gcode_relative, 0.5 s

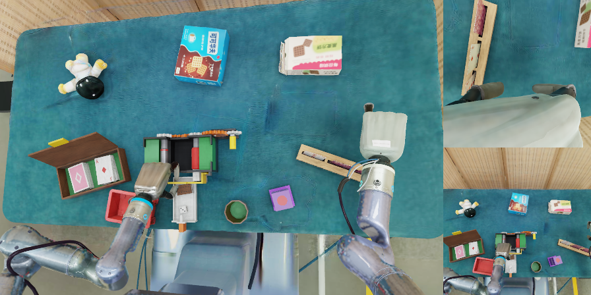R 453 -459 158, 15 6 -99, 99 -9 14, 41, tips -6 95 118, -20 137 140, -25 92 89, -46 87 89, -60 89 72. L 324 40 76, -16 -59 -79, 98 -3 -18, 15, tips 22 96 106, 48 123 131, 43 85 81, 56 87 66, 71 88 55. Camera 342 -253 906, 10 19 -98, 1 -98 -19

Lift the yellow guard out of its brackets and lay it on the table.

T1 G91 G1 X0.0 Y0.0 Z0.0 A0.0 B0.0 C0.0 S45.7
T2 G91 G1 X1.0 Y-1.8 Z-4.7 A1.1 B-4.2 C1.4 S14.6
